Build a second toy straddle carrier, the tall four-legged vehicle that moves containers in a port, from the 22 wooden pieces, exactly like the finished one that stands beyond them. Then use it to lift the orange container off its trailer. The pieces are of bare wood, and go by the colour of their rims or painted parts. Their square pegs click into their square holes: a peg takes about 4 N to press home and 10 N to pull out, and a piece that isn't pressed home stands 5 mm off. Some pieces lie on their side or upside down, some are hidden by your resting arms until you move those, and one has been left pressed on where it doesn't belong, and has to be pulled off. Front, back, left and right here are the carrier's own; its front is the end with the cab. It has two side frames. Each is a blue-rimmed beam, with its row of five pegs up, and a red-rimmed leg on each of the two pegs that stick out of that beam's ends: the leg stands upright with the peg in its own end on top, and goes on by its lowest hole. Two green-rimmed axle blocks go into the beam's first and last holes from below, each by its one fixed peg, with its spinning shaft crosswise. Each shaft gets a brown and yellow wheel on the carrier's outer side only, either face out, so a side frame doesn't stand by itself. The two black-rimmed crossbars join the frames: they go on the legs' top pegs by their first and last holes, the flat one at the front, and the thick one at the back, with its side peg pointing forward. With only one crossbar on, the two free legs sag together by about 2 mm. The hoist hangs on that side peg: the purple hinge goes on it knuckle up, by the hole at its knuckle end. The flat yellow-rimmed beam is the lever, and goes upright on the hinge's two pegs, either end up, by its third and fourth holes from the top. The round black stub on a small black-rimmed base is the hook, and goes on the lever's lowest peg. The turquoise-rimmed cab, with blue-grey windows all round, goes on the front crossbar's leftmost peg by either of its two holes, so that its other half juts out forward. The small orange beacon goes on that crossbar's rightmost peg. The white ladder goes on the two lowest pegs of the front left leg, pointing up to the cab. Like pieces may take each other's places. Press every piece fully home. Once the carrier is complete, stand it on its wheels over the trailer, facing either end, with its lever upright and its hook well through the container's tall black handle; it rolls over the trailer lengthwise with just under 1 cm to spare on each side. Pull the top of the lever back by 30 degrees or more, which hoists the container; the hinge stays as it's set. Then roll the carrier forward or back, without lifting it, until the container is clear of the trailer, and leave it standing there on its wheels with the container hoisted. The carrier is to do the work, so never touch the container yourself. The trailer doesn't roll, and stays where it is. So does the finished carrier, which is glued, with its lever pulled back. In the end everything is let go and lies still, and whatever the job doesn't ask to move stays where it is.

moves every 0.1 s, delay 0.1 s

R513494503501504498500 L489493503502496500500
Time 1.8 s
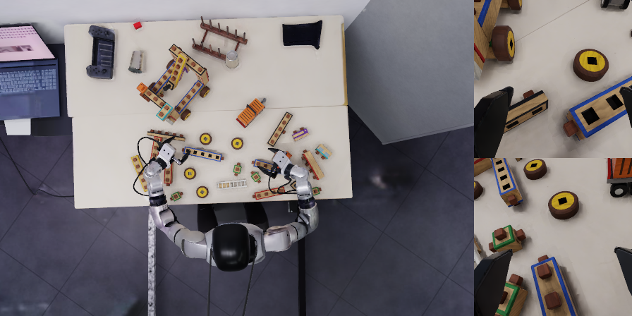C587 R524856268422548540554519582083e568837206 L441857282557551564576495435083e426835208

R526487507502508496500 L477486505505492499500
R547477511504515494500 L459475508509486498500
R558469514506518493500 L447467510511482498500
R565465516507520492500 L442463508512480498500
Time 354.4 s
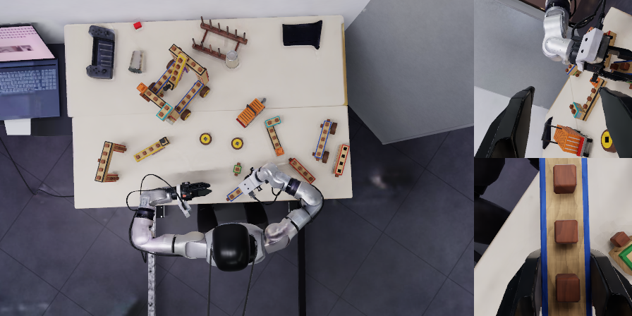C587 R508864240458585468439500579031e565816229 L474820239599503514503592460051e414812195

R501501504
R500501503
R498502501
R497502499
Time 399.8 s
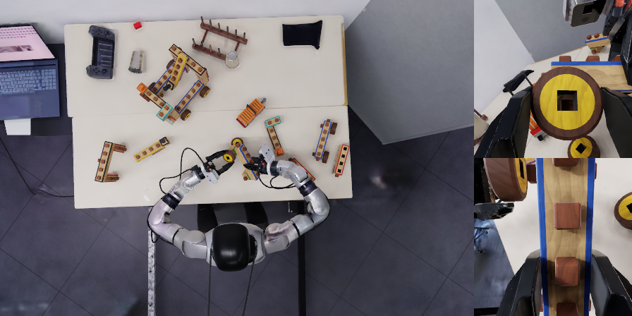C587 R506848263413547516545561566031e571814221 L491835269587499550544548424051e424831209

L501503498
L501503499
L501502499
hold
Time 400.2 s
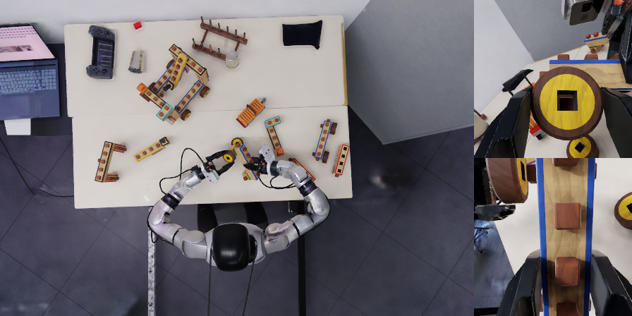C587 R506848263413547516545561566031e571814221 L492836269587499550544548424051e424831209

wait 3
L500501499
L500501498
hold
hold
L500500501
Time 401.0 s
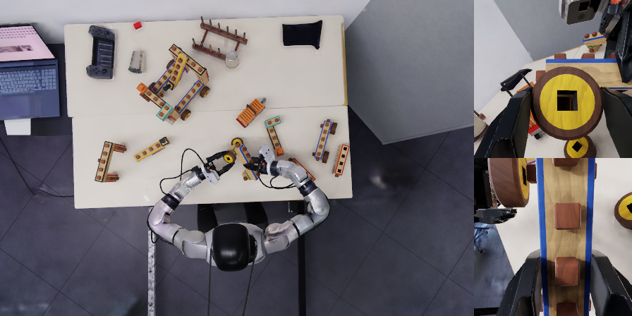C587 R506848263413547516545561566031e571814221 L492836268587499549544548424051e424831208

L500501502
L500502502
L501502502
L501501502
L501501502
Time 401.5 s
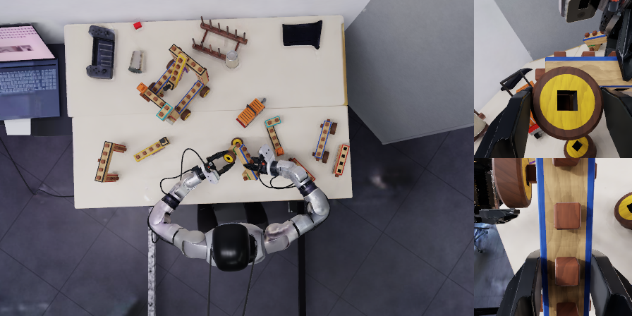C587 R506848263413547516545561566031e571814221 L492837268587499550544548424051e424832209

L501501503
L501501503
L502502504
L502503504
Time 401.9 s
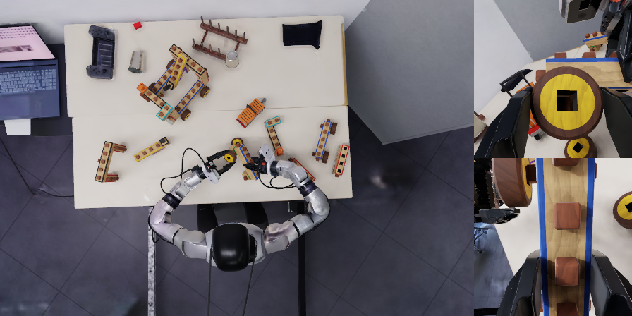C587 R507848263413547517546560565031e571814221 L492837269587499549544548424051e425832209

L501503503
R499498499 L501502502
hold
hold
